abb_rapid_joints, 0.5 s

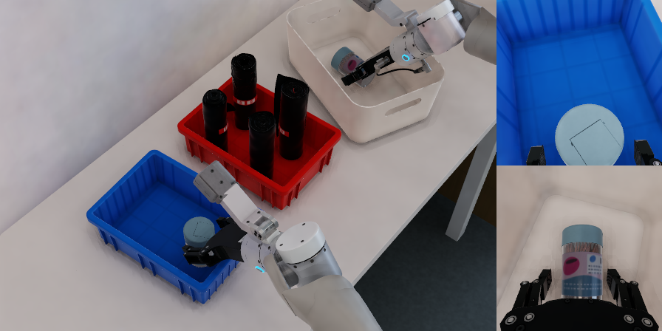R joints 60 5 -17 -23 24 43 -10, 711 -251 33, 60 -6 -80, -9 -100 1, 65. L joints -47 41 59 -76 -78 24 30, 640 252 81, 78 -4 -63, -5 -100 0, 66. Camera 161 683 1048, 42 -47 -78, -74 -67 0
T_ROB_R: MoveAbsJ [60.2,4.5,-17.1,-22.6,24.2,43.0,-10.0], vmax, fine, tool0;
T_ROB_R: g_MoveTo 65.0;
T_ROB_L: MoveAbsJ [-46.5,40.6,59.5,-76.1,-77.9,23.8,29.6], vmax, fine, tool0;
T_ROB_L: g_MoveTo 65.7;

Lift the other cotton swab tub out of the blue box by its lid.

T_ROB_R: MoveAbsJ [60.3,4.5,-17.1,-22.6,24.2,43.0,-10.0], vmax, fine, tool0;
T_ROB_R: g_MoveTo 66.2;
T_ROB_L: MoveAbsJ [-47.8,37.8,60.5,-70.6,-76.3,22.7,27.0], vmax, fine, tool0;
T_ROB_L: g_MoveTo 66.4;
